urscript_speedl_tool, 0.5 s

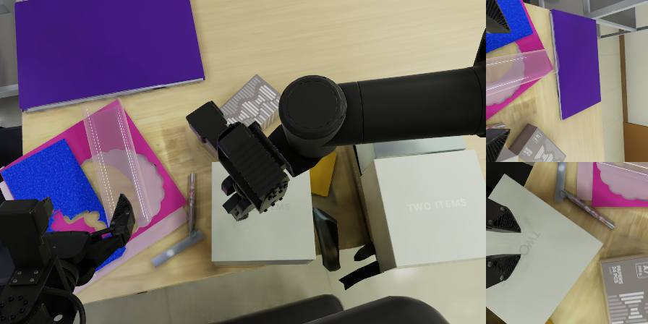R 17 726 174, 0 100 1, 80 0 60, 28. L -237 632 166, -2 59 81, 100 -2 4, 108. Camera 880, 0 94 33, 100 0 0

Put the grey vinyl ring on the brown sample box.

speedl(in_tool([0.002, 0.007, 0.021, -0.01, -0.02, -0.01]), a=5) # right
rq_move(190) # right
speedl(in_tool([0.000, 0.000, 0.000, 0.00, 0.00, 0.00]), a=5) # left
rq_move(0) # left
